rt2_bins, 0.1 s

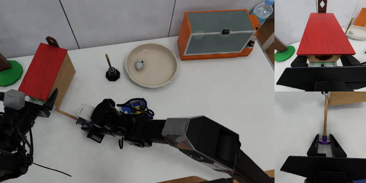R 314 184 26, 39 72 -57, 88 -48 -1, 36. L 420 295 120, 90 -41 -12, -42 -90 -7, 84. Camera 82 49 673, 44 -8 -89, -18 -98 0

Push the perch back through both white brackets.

0 128 127 128 128 128 128 176 128 128 128 128 127 128 123
